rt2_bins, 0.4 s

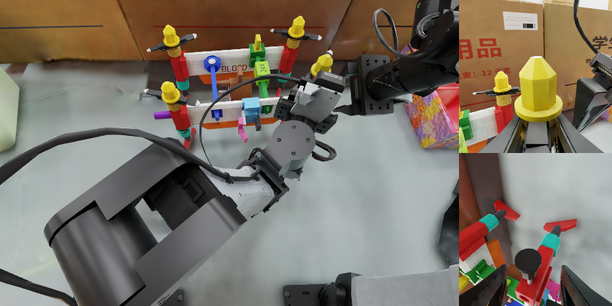R 384 -231 176, 41 29 -86, -89 -6 -45, 49. L 387 -167 225, 89 -40 19, -41 -91 -2, 28. Camera 80 6 553, 43 -1 -90, -3 -100 0

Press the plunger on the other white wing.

0 131 130 122 128 128 128 125 128 128 126 130 132 129 255
